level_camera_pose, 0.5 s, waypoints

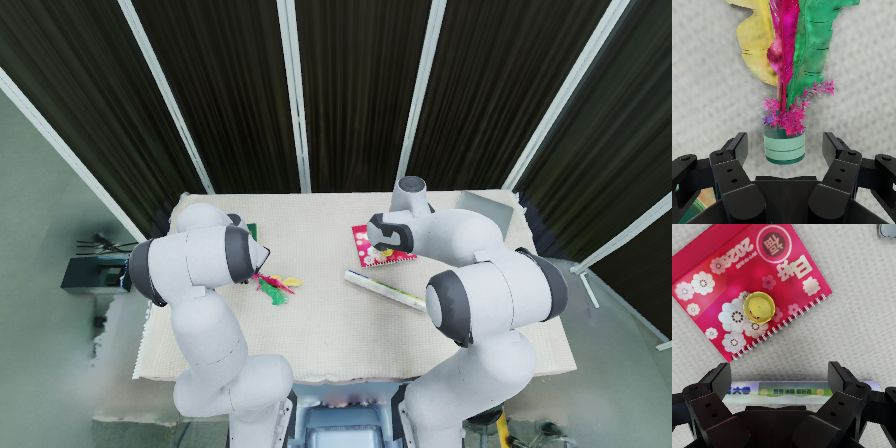R 192 1074 611, 0 100 0, 92 0 -40, 85. L -312 1197 576, 0 100 0, -43 0 -90, 66. Camera 1227, -1 84 55, 100 1 0
R548769403500600500592500460085 L422799394500600500457500410066

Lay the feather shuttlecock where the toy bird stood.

L422799394500600500457500410026
